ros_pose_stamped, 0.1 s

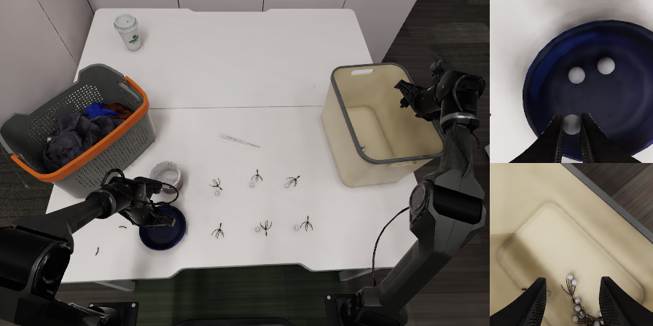R 494 -500 256, 46 -18 -87, -64 -75 -18, 39. L 250 229 52, -2 0 -100, -27 -96 0, 13. Camera -2 -2 866, 48 -5 -88, -3 -100 3
right_pose: {position: {x: 0.4938, y: -0.5003, z: 0.2556}, orientation: {x: -0.899, y: 0.356, z: -0.254, w: 0.002}}
right_gripper: {position: 0.0390}
left_pose: {position: {x: 0.2497, y: 0.2289, z: 0.0520}, orientation: {x: 0.991, y: -0.136, z: -0.010, w: 0.001}}
left_gripper: {position: 0.0127}

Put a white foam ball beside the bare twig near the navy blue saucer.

right_pose: {position: {x: 0.4938, y: -0.5003, z: 0.2556}, orientation: {x: -0.899, y: 0.356, z: -0.254, w: 0.001}}
right_gripper: {position: 0.0401}
left_pose: {position: {x: 0.2497, y: 0.2273, z: 0.0537}, orientation: {x: 0.990, y: -0.140, z: -0.009, w: 0.000}}
left_gripper: {position: 0.0074}
